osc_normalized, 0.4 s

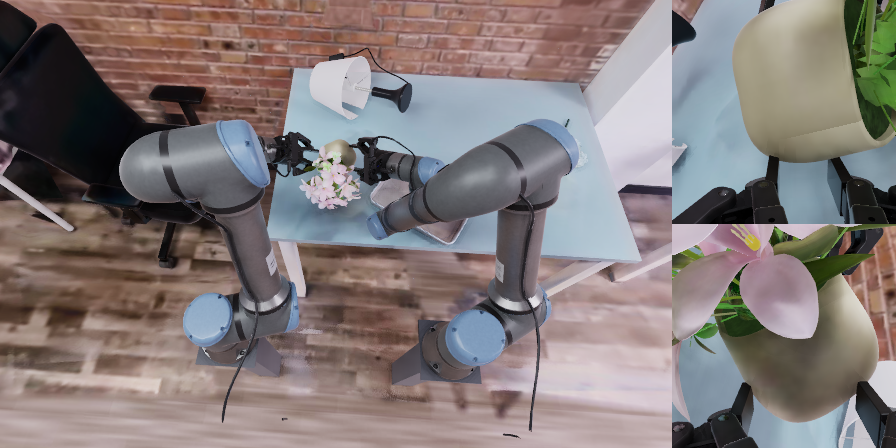R 554 -9 127, 51 69 -51, 62 11 78, 70. L 569 108 97, 34 -76 -55, -89 -7 -46, 35. Camera -172 11 1047, 46 2 -89, 6 -100 1

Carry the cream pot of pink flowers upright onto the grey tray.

[-0.135, -0.286, 0.017, 0.152, 0.261, -0.116, -0.59, -0.109, -0.280, 0.076, 0.163, 0.263, -0.112, 0.22]
